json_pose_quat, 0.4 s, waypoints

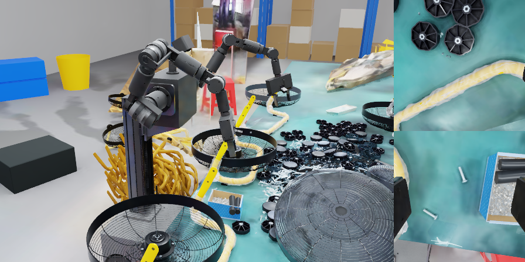R 480 -355 229, 23 -2 -97, 17 -98 6, 64. L 601 487 235, 25 5 -97, -71 -67 -22, 86. Base. Head 0 60. Camera 786 -1783 849, -29 89 -34, 95 31 0
{"right": {"position": [0.480, -0.355, 0.229], "rotation": [0.018, 0.989, 0.087, 0.117], "gripper": 0.064}, "left": {"position": [0.601, 0.487, 0.235], "rotation": [0.074, -0.907, 0.402, -0.103], "gripper": 0.086}, "base": [0.000, 0.000, 0.000], "head": [0.000, 1.051]}

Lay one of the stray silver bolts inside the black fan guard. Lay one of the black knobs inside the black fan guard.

{"right": {"position": [0.484, -0.358, 0.203], "rotation": [0.023, 0.988, 0.116, 0.099], "gripper": 0.053}, "left": {"position": [0.607, 0.491, 0.210], "rotation": [0.081, -0.879, 0.463, -0.079]}}
